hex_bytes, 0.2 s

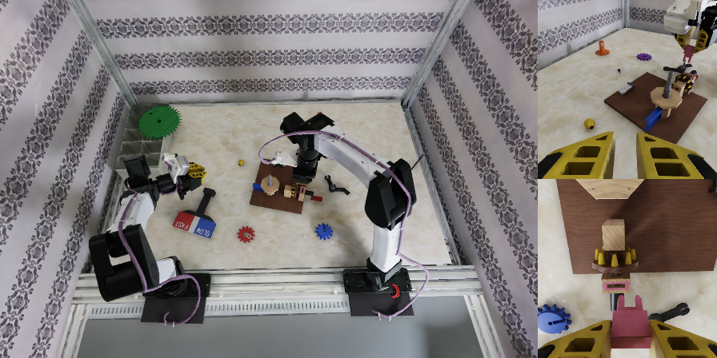R 102 820 484, -3 100 3, 23 -3 97, 21. L -209 771 469, 85 21 48, 49 0 -87, 12. Camera 957, -1 87 50, 100 1 0

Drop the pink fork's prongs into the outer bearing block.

7F77F98468077F67F7E53800800800800800800E0C
